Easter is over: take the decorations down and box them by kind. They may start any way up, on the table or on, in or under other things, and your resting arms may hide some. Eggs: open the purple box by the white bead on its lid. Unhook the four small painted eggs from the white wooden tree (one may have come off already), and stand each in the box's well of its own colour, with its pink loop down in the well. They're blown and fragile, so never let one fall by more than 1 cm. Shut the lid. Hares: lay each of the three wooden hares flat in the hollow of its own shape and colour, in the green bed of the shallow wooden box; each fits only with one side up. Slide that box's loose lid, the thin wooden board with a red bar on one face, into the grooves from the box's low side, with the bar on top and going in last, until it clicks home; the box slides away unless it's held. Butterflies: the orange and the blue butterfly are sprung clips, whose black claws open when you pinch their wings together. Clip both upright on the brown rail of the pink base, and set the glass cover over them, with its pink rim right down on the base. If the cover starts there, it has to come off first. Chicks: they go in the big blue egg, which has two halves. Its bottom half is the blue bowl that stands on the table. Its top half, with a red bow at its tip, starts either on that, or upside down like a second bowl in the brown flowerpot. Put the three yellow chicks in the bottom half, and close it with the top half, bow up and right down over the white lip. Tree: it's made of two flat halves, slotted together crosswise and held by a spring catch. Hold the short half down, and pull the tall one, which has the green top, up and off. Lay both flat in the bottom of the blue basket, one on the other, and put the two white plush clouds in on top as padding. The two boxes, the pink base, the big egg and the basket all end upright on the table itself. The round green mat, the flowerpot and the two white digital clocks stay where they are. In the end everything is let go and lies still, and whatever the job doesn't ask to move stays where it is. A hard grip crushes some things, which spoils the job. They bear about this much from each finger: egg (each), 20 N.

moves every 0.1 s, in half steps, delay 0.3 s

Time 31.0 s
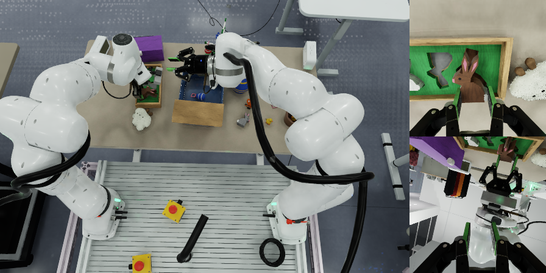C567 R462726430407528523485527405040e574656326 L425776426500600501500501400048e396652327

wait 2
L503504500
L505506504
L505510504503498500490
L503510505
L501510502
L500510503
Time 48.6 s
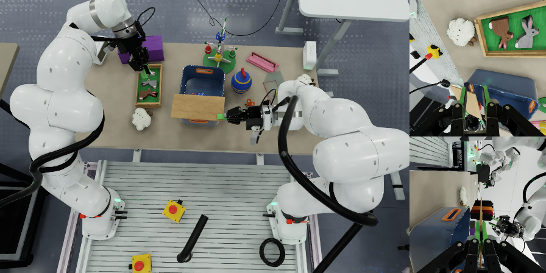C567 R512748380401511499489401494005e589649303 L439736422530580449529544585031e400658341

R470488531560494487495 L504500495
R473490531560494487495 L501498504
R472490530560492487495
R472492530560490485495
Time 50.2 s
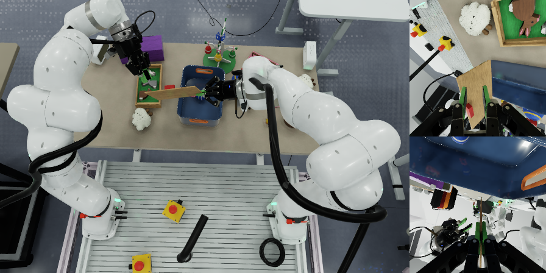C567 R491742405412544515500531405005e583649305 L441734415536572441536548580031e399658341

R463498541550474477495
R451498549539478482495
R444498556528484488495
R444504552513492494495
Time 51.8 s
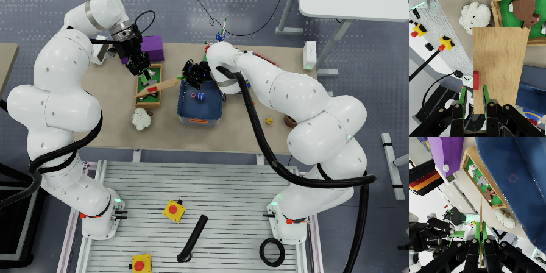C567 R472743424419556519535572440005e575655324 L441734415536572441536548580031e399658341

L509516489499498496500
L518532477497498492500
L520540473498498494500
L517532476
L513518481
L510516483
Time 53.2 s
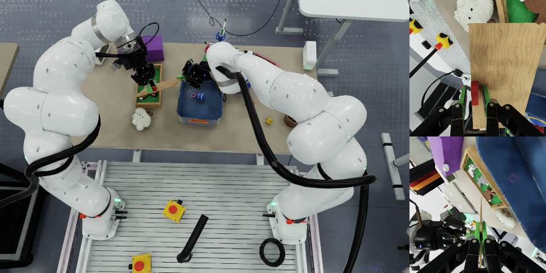C567 R472743424419556519535572440005e575655324 L446742409539570440537547580031e399656338

L500500500500500500483
L500500500500500500488
L500500500500500500488
L500500500500500500488
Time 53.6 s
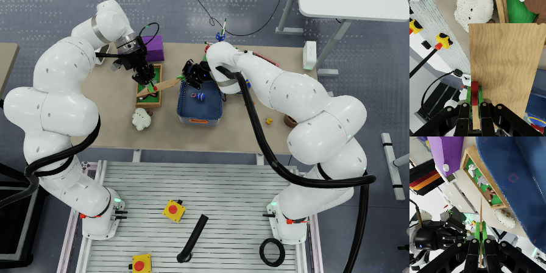C567 R472743424419556519535572440005e575655324 L446742409539570440537547580013e399656338

hold
R500500500500500500514
R500500500500500500514
R500500500500500500513
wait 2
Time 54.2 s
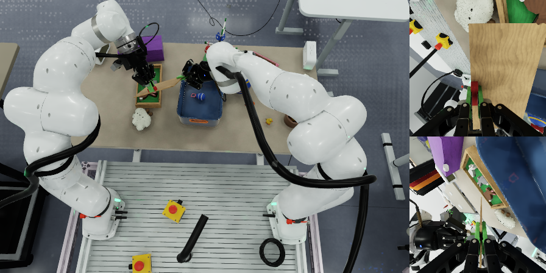C567 R472743424419556519535572440010e575655324 L446742409539570440537547580012e399656338

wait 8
R519488496
R540474491
R556462485 L479502515510508498490
R553462482 L459504529521516495490
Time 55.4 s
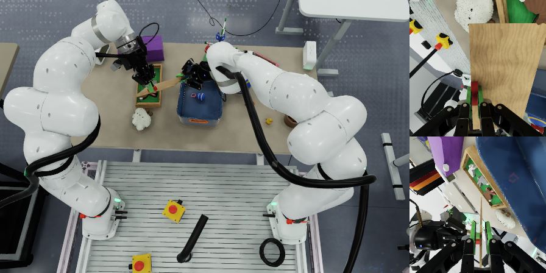C567 R472742424419556519535572440019e576655323 L446742409539570440537547580012e399656338

R513500505490510492500 L433516540533526494490
R478532528480518485500 L422528542537534494490
R452550539478522479500 L421540541540540494490
R452544539479524481500 L424540539538544495490
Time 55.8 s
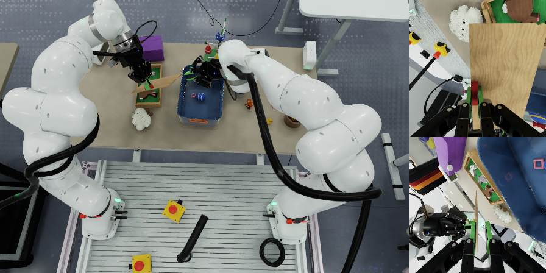C567 R482736422420556520535571439019e578652317 L440743413536576445546537581012e398656337

R463534531482524481500 L428540536538544498490
R464534528483522483500 L428540536538544498490
R466534529484524484500 L428542536536546502490
R469532529486524483500 L428542533535548505490
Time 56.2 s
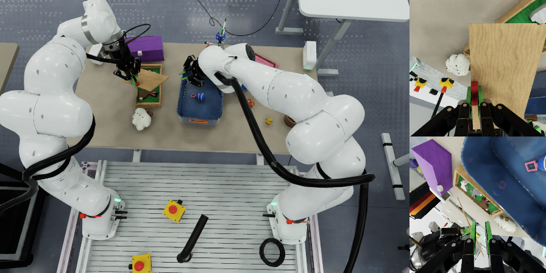C567 R474745428431570521532555423019e573656325 L424750422524588460570512570012e395655335

R468532527486524483500 L429544535532550507490
R465534527486524483500 L427548535530548508490
R465538530486526483500 L425550536527546510490
R463538531487528482500 L429552535525544512490
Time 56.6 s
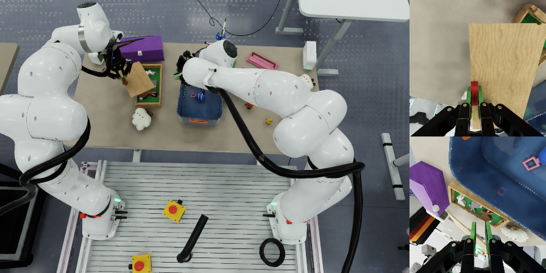C567 R467753433444580523524542412019e566661331 L409759430512597478591499542012e393653332

R457544533489532481500 L447546525519534509490
R455552537488534479500 L462544519513526508490
R461552532490528482500 L485524510506514505490
R471542525494520487500 L496508505
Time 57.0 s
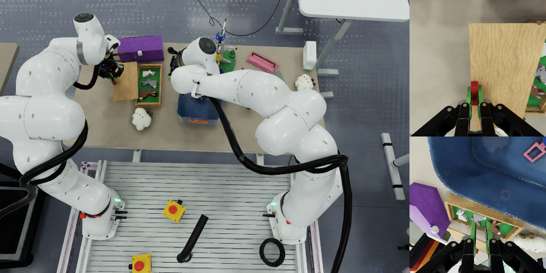C567 R460761438459588524510530405019e556669336 L394769438500600496600501509012e392653332

R490518514498510494500
R496500505
R500492500
R500496500
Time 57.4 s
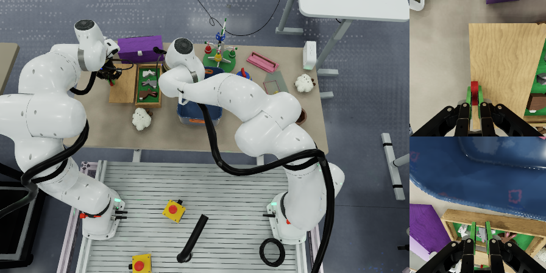C567 R453772443473593524495523403019e545680339 L391773440497600500600503501012e392654333

hold
hold
R499512498 L504506499
R496528498 L510512498499498498490
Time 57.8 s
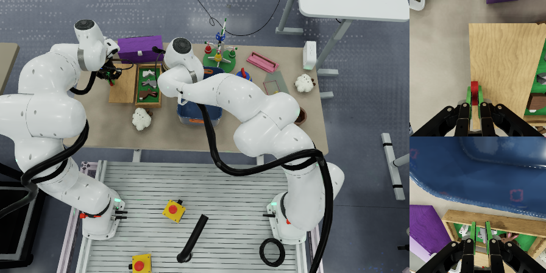C567 R453772444473593524495523403019e544681339 L390773440497600500600503501012e392654333

R494538499 L513514498
R493536500 L513512501
R492522499501500504500 L511510502
R490514500 L511512502
R493508500 L514508502
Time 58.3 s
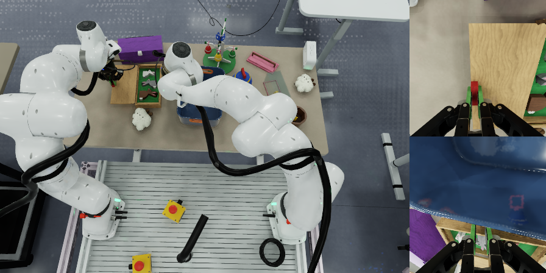C567 R453778443474594524495524403019e543683340 L392775439497600499600503501012e392654334

R494504502 L518504502
R497498502 L530502501
R496500501 L536502502
L543502502500500497490
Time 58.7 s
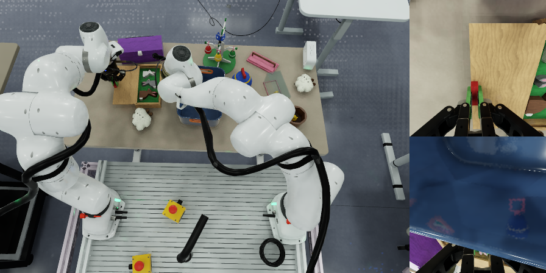C567 R452780443473593524494524403019e542684341 L394776439497600499600503501013e393654335

L543502502
L546502502499500496490
L548502503
L548502503
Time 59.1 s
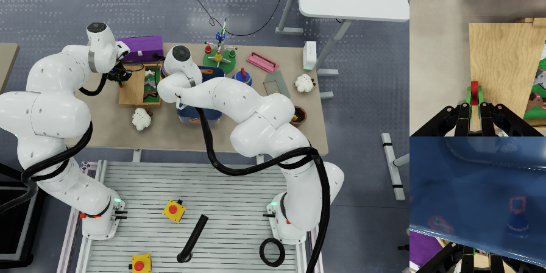C567 R451780443473593524494524403019e542684341 L402776439498600499600502501013e395654335

L548502503500500497490
L544502501
L540502501
L531502503
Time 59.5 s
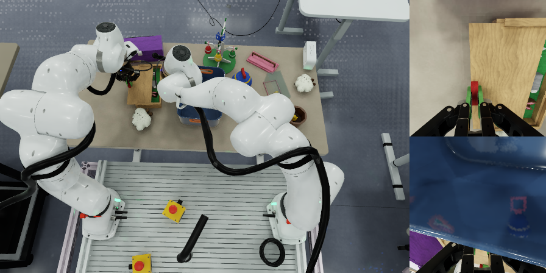C567 R451780443472593524494524403019e542684341 L412776439500600499600500501013e397655335

L522502504
L520500503
L523500501
L513502501
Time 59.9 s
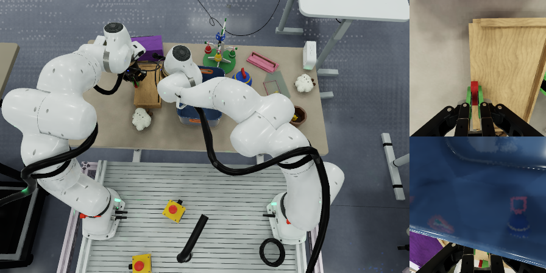C567 R451780443472593524494524403019e542684341 L419777439500600499600500501013e398655336

L510502500
L510502500
L510502500
L510502500
